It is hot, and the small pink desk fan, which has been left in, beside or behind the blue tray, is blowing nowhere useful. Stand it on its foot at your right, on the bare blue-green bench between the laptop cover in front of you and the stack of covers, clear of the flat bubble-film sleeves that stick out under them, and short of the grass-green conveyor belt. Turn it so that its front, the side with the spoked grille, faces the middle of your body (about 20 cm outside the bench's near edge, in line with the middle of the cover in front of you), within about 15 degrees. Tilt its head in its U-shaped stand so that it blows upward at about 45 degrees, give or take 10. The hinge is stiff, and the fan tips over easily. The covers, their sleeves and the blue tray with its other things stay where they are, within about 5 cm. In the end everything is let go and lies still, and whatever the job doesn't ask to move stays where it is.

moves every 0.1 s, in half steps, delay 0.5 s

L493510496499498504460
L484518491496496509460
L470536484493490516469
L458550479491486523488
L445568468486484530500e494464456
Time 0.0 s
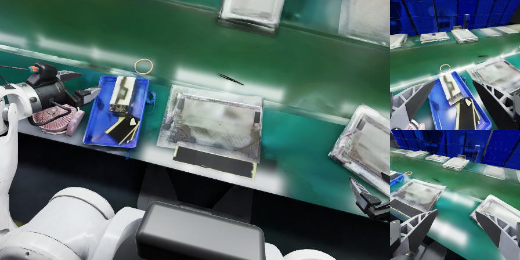C570 R611636266489560579599497515080e573624157 L422636339548559565581498442080e390626224

L434580462486480536500e493458454
L428590457482480539500
L430594455480480539500
L432590456482480537500
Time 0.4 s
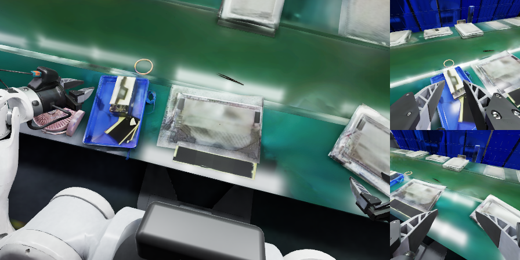C570 R611636266489560579599497515080e573624157 L415643336536567565585505447035e389624220

L437586457483480535500
L449572465486484528500
L462562470487488524500
L470544478491492516500
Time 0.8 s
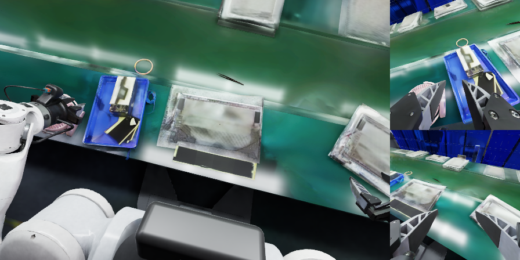C570 R611636266489560579599497515080e573624157 L399660329505579561588525460035e389619214

L481532482492496510500
L490514492497496505500
L497506497
hold
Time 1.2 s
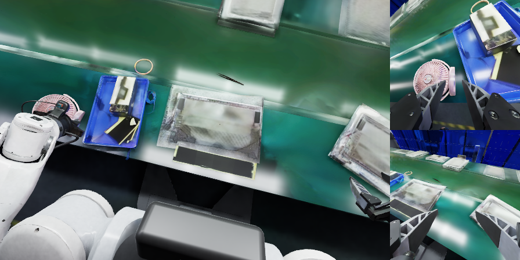C570 R611636266489560579599497515080e573624157 L387675322478583552585542469035e388615212

hold
hold
L495510505
L491518512497500497500
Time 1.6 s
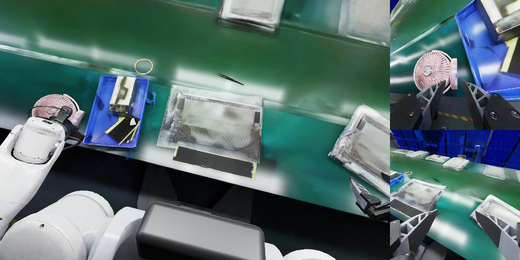C570 R611636266489560579599497515080e573624157 L385678321474583550584544469035e386612214

L487528522497498495500
L484534526499498494500e482484539
L486538526e480478539
L484540518
L491532512
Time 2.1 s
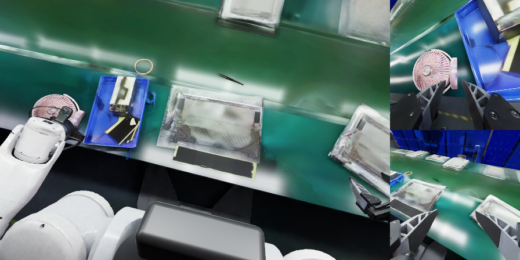C570 R611636266489560579599497515080e573624157 L384680322475584548585543469035e385611217

L493522514
L497514513e491484523
L498512509e490480521
L497506503498500500466
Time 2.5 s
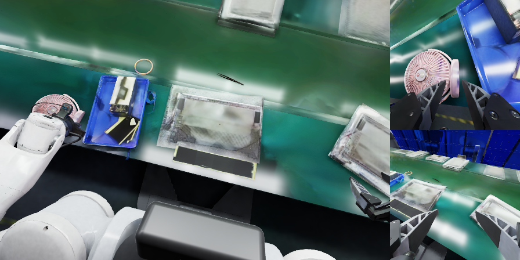C570 R611636266489560579599497515080e573624157 L381687326477585548586541469035e383610222

L498502499500500500466
L498500500500500500481
L500500500500500500481
L500500500500500500481
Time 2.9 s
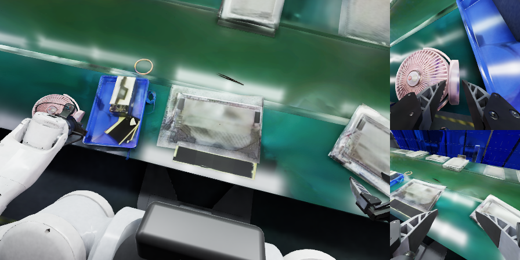C570 R611636266489560579599497515080e573624157 L381691329477585548586541470035e382609226

hold
hold
hold
hold
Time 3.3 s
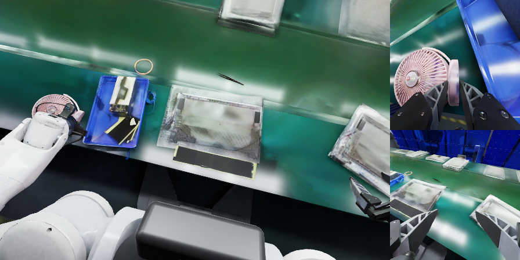C570 R611636266489560579599497515080e573624157 L380691329477585548586540469020e381607227

L500486500
L500472500
L499452504
L499438506
L499446506e498480492
L499458506e497480497
L499478504
L501490506
L501496504
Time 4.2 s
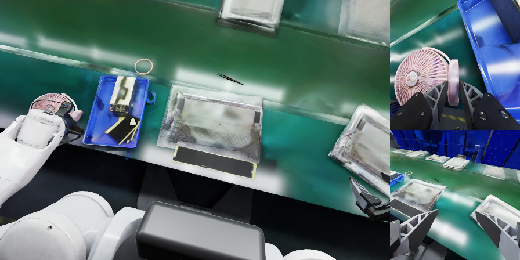C570 R611636266489560579599497515080e573624157 L380683328477586546587539469020e381606225

L501494506
L501494506
L501496504
hold
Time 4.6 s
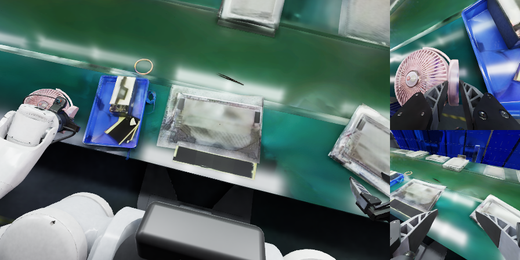C570 R611636266489560579599497515080e573624157 L380679328477585547586540469020e381604224

hold
hold
hold
hold
hold
